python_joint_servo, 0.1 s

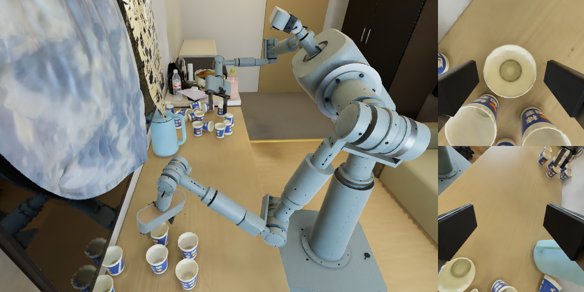R joints -2 28 46 -93 116 80 -113, 443 -320 237, -9 73 -67, 76 48 43, 84. L joints -152 -94 96 -106 -10 103 30, 554 352 94, 29 -24 -93, -63 -77 0, 83. Camera 265 859 813, 12 -82 -57, -99 -14 0
right.servo_j([-0.043, 0.495, 0.802, -1.618, 2.020, 1.403, -1.978])
right.gripper.move(0.084)
left.servo_j([-2.653, -1.632, 1.668, -1.844, -0.183, 1.804, 0.515])
left.gripper.move(0.083)

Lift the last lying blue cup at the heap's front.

right.gripper.move(0.082)
left.servo_j([-2.646, -1.632, 1.671, -1.888, -0.183, 1.838, 0.506])
